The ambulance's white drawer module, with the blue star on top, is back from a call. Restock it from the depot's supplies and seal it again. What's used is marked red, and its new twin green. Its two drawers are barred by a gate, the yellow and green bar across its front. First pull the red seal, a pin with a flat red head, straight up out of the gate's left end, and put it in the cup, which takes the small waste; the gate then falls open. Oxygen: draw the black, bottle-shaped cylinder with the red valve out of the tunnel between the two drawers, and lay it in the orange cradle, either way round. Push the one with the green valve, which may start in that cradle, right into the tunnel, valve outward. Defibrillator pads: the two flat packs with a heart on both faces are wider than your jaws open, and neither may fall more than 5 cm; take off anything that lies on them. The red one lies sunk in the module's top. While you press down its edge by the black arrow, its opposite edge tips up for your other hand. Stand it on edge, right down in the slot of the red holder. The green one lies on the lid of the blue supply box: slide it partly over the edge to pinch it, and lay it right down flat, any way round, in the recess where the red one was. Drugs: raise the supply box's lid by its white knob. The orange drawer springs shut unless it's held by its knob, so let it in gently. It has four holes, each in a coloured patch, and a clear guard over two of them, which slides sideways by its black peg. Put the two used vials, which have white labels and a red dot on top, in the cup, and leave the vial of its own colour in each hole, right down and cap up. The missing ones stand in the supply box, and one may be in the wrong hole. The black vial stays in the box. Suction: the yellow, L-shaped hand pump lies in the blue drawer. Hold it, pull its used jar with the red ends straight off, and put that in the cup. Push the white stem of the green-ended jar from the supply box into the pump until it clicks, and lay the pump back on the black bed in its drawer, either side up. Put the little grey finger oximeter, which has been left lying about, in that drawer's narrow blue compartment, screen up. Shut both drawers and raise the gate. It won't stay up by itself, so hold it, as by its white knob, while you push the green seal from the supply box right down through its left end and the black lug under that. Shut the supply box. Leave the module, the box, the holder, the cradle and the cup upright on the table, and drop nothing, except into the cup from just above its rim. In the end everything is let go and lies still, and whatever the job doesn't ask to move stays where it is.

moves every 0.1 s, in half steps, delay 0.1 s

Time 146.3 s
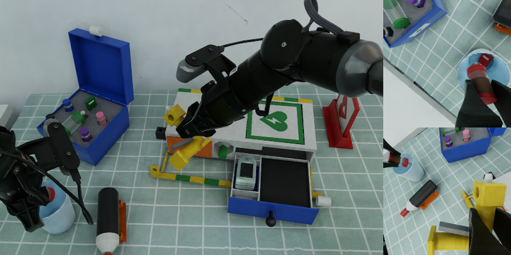C548 R493601339434574516552529580020 L432613318484595528548533418027

L501500502501500502516
L501500502501500502516
L500500500500500500513
hold
hold
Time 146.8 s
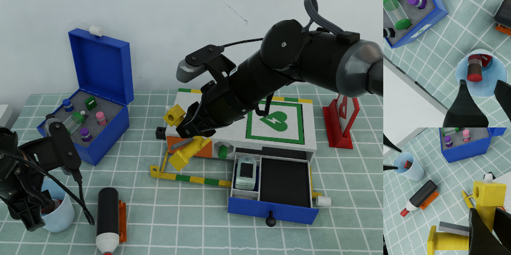C548 R493601339434574516552529580020 L432613318483594529547534419041

hold
hold
hold
hold
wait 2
L499478517505494490500
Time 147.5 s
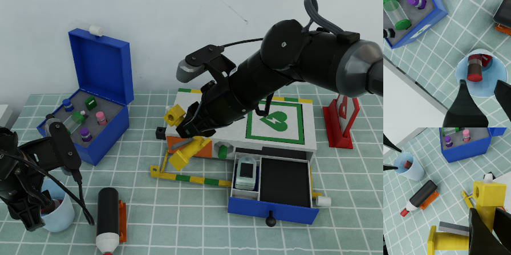C548 R493601339434574516552529580020 L432613318483594529547534418041

L496456535509490480500
L496460554516484469500
L497476563517482463500
L497494566518480460500
L498498572519480459500
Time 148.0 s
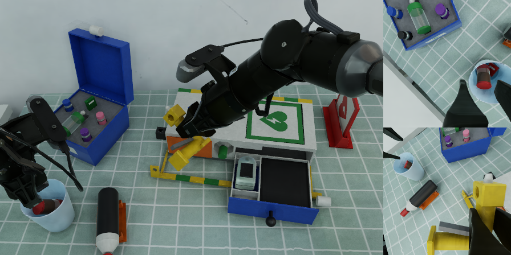C548 R493601339434574516552529580020 L431609326496594534559529425041

L498496575521480458500
L496494576522480460500
L496494576522480460500
L496492576522480460500
L496490554516486473500
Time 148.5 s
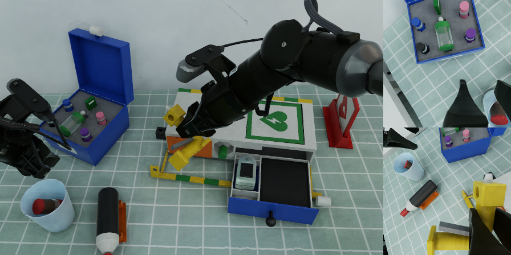C548 R493601339434574516552529580020 L430611340519586546577516439041

L494488551516486476500
L495490548516486476500
L493490549516488476500
L495490536511490484500
L494488532510492486500
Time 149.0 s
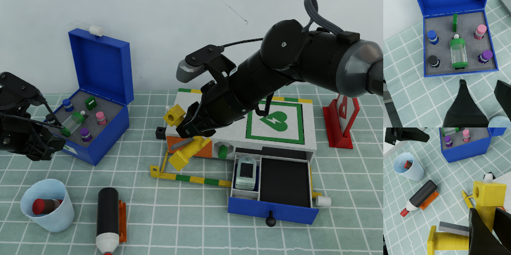C548 R493601339434574516552529580020 L430612348528579554584508446041

L495488529509492487500
L494490528510492489500
L494490528509492487500
L494490528509492487500
L494490528509494487500
